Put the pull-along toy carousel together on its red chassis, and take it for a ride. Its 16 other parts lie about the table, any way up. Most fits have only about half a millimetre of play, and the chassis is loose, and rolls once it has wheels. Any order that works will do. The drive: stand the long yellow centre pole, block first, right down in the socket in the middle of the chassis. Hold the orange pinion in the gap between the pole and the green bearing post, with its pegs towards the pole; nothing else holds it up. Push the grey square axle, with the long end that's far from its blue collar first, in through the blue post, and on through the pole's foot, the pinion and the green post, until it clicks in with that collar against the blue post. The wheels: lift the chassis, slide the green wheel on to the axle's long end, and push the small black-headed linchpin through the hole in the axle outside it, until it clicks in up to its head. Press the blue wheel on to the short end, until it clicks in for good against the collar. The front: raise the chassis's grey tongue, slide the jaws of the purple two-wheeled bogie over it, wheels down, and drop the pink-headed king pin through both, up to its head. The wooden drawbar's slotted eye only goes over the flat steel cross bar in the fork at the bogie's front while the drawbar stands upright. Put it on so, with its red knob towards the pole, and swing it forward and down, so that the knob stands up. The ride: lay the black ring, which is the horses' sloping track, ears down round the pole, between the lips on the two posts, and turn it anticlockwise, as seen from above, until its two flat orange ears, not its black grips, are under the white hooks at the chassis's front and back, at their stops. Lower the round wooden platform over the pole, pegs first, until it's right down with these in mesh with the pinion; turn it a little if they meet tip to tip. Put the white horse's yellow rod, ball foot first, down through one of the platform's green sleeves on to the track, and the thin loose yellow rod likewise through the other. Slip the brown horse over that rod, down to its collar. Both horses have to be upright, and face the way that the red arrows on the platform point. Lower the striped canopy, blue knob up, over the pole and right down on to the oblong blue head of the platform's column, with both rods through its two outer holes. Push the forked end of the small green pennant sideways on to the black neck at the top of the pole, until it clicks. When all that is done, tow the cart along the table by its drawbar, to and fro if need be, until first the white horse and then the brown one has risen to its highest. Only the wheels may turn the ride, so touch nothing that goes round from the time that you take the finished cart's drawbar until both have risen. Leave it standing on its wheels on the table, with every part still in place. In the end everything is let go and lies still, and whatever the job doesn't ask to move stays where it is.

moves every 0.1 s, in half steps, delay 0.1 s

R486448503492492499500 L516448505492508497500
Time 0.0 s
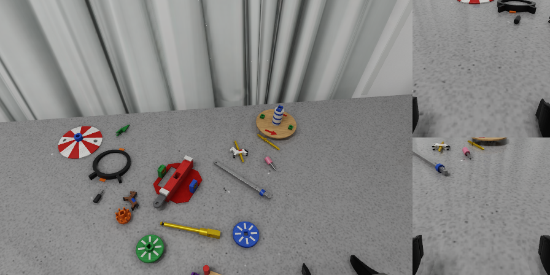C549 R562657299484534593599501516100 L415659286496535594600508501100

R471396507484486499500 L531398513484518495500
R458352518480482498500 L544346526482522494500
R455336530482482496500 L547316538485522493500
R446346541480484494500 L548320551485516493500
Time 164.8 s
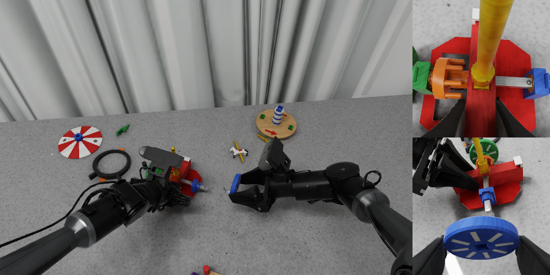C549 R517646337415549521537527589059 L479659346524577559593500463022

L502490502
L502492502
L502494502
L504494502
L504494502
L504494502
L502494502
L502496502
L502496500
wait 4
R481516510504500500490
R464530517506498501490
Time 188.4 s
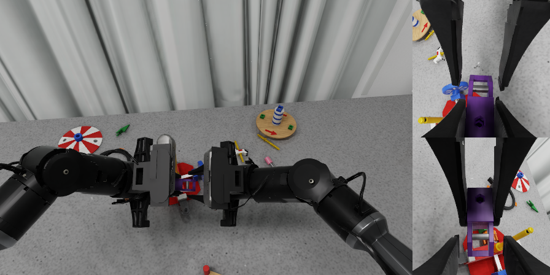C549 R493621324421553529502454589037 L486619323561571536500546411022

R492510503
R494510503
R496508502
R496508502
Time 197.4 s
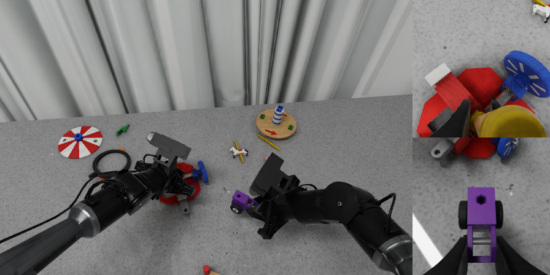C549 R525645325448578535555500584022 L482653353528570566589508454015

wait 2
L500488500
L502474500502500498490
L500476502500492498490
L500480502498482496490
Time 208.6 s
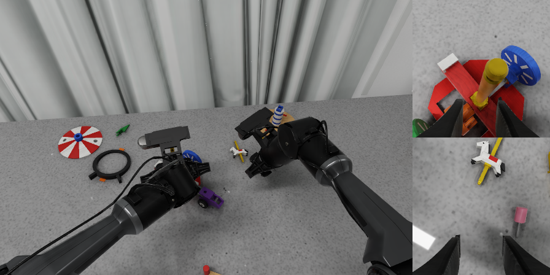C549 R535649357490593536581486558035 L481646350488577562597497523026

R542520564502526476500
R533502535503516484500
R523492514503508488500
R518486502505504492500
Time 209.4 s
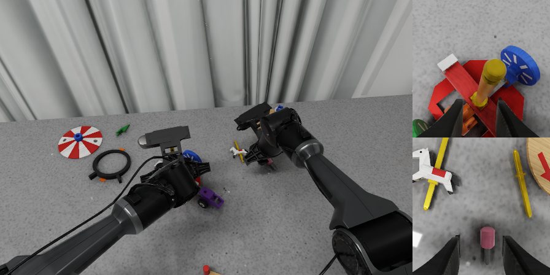C549 R540655368505593535586478546035 L481645350488577562598498522026

R510486499
R504488498
R500492500
R500496500
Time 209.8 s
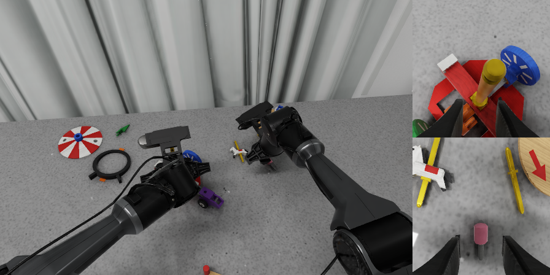C549 R541654368507593536586476545035 L481645350488577562598498522026

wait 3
R502514504496500500500
R505528509492502497500
R507540511488504497500
R509552511484506497500
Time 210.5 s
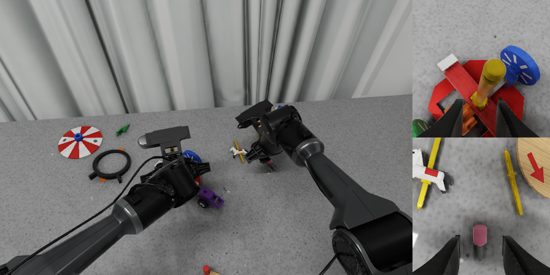C549 R541654369508593536586476545035 L481645350488577562598498522026

R511548509486506497500
R513542509488506497500
R511532507490504497500
R510526503492504497500
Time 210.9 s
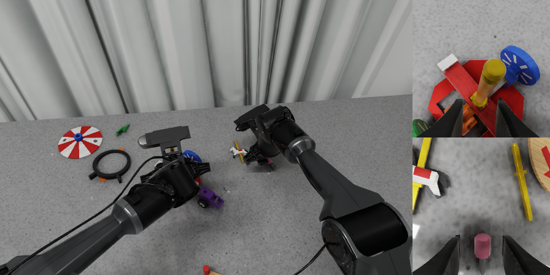C549 R541660370510595530586477545035 L481645350488577562598498522026

R510520501494504499500
R510514499
R508512499
R508512499
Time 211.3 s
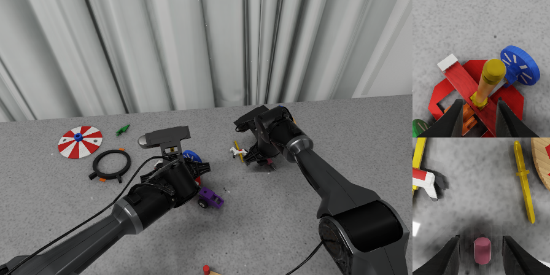C549 R542661370511595529586477545035 L481645350488577562598498522026

R508512499
R506510499
R504508498
R500504498
hold
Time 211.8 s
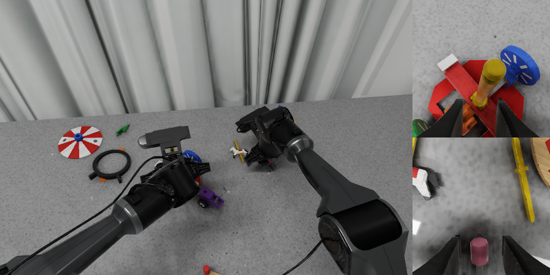C549 R543662371511595528587477544035 L481645350488577562598498522026

hold
R498500500500500500465
R500500500500500500465
R500500500500500500481
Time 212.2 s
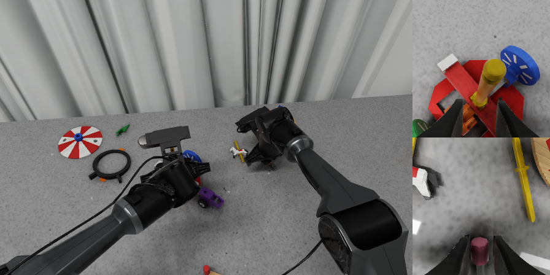C549 R543662370511596527587477544017 L481645350488577562598498522026

R500500500500498500487
R500500500500498500488
R500500500500500500488
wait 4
R500470500506498501490 L498486476492506497500
R500440502512496503490 L496470451485512493500
R479418550533490511490 L497468427471528483500
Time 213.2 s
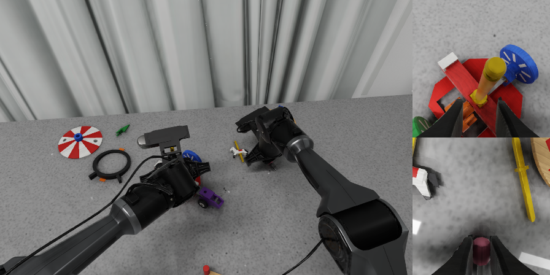C549 R543662370511595528587477544014 L481644348490578561598496521026

R459402601555484517490 L498478413462540474500
R448386626572480521490 L503486422463546466500
R448374630580480522490 L510486435468548459500
R458356603582482524490 L520480456480542458500
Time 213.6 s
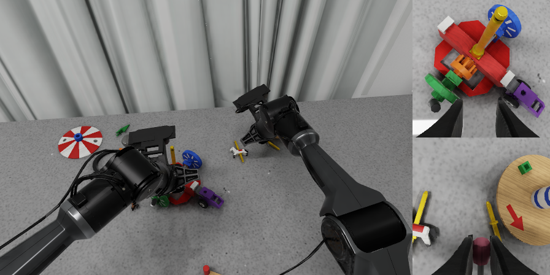C549 R536646386499583556586472543014 L480635333517589543598481501026

R467338577586484526490 L527474470490536455500
R476326518588484530490 L530474481496526461500
R481318466589484534490 L529476489499520466500
R478356412577484541490 L526486496498512474500
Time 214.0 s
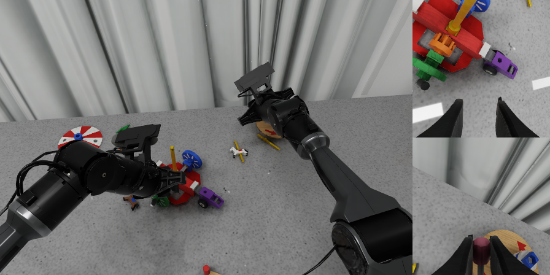C549 R533631393486559580586467539014 L481630328537586535593465486026

R471394377564482544490 L522498504500504482500
R459450360548480545490 L519504508497500486500
R441488356536476546490 L519508508497498488500
R428516367526474545490 L519508508497498488500
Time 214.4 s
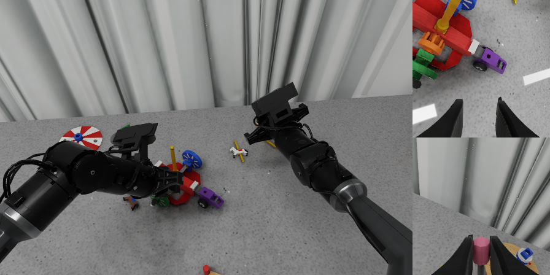C549 R530623370469531590589476539014 L481628327542584534591461482026

R421530376522474544490 L519508508497498488500
R415532398516474542490 L515506507497498490500
R415530416514478540490 L510506505497498494500
R415522440513482533490 L506508505
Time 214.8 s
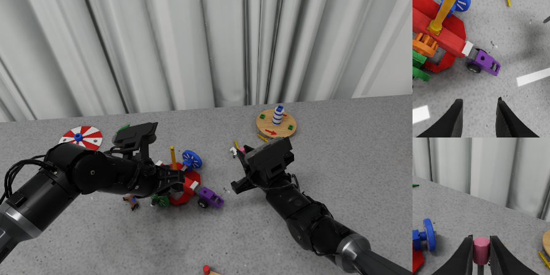C549 R519632351454523586586488549014 L483628328546582534589457483026

R416518456514484527490 L504506502
R426516473510488521490 L502504500
R433514482510490517490
R443508489511494513490
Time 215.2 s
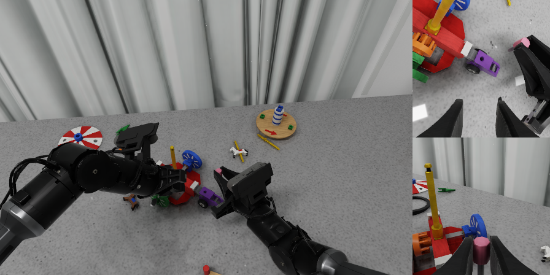C549 R505639342443516581582499558014 L484629328546582534589456484026

R451506491513494511490
R468496497513498509490
R482484500513500509490
R492478503511500509490
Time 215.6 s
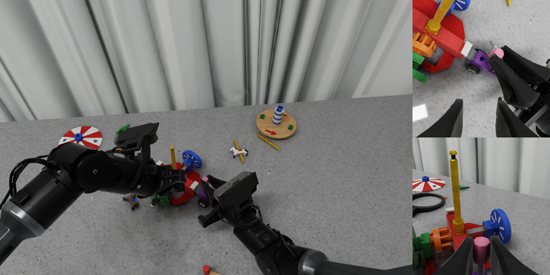C549 R499642341441516579580500560014 L484629328546582534589456484026

R493478505511500507490
R493478505511500507490
R493478505513500507490
R494478503511500507490
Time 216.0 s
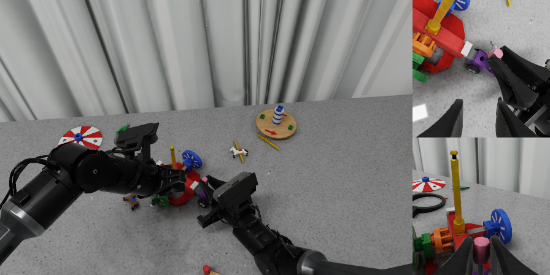C549 R499642341441514579580500560014 L484629328546582534589456484026

R496480502509500507490
R496484502506500505490
R498490502
R498496500
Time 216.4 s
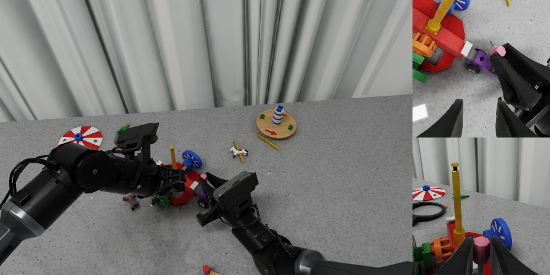C549 R499640341441510580580500560013 L484629328546582534589456484026

hold
hold
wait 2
R502508500
R502512500
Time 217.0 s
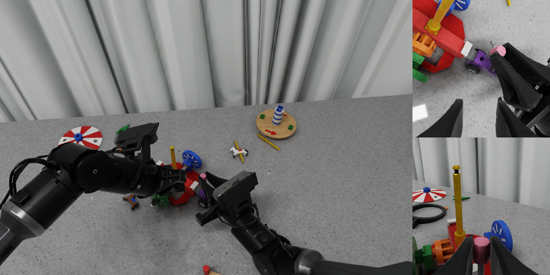C549 R498640341441509580580500560013 L484629328546582534589456484026

R502518498502502500490
R504522498
R506524497
R506518497
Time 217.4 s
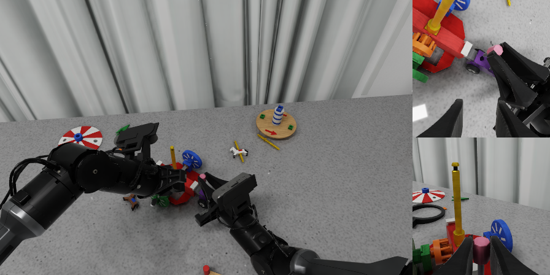C549 R498642342441508581581499559013 L484629328546582534589456484026

R504512496
R505510494
R505510494
R504510496
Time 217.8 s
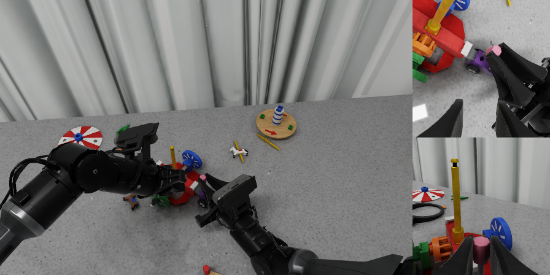C549 R498642342441508581581499559013 L484629328546582534589456484026

R502508496
R502504498
hold
hold
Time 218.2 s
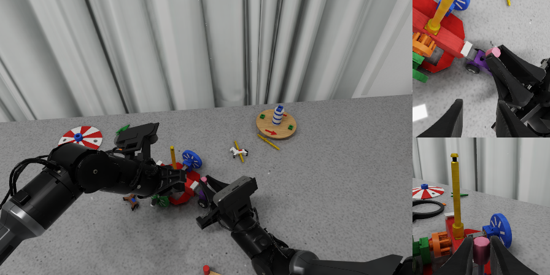C549 R499643341441509581581499559013 L484629328547582534589456484026

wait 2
R500506500
R500512498500500502490
R500512498
R500514498
R498516500
